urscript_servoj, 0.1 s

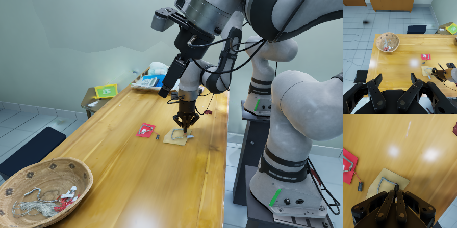R joints 56 20 -11 -142 11 163 97, 354 17 25, 3 1 -100, -89 -45 -3, 4. L joints 9 -64 4 -164 -2 127 10, 345 365 386, 46 0 -89, 2 -100 1, 89. Camera 203 850 603, 22 -84 -50, -97 -25 0
servoj([0.9690, 0.3479, -0.1919, -2.4799, 0.1933, 2.8502, 1.6988]) # right
rq_move(243) # right
servoj([0.1578, -1.1086, 0.0652, -2.8611, -0.0396, 2.2222, 0.1811]) # left
rq_move(0) # left

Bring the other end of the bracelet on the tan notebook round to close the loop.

servoj([1.0312, 0.3802, -0.2376, -2.4305, 0.2640, 2.7917, 1.9623]) # right
rq_move(255) # right
